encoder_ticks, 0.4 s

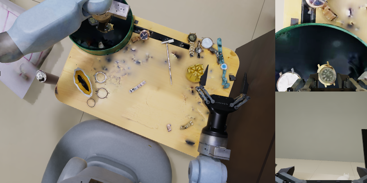R joints -88 69 24 121 15 4 5, 475 -188 350, 98 19 3, 19 -98 1, 103. L joints 8 -57 38 -66 20 35 73, 528 222 65, 0 0 -100, -100 -9 0, 32. Camera 293 9 1056, 4 1 -100, 37 -93 1
1051,2833,2325,3421,2221,2092,2107,103,2133,1402,2477,1295,2272,2449,2874,32

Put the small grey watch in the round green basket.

1051,2833,2325,3421,2221,2092,2107,103,2136,1396,2486,1315,2249,2441,2852,18
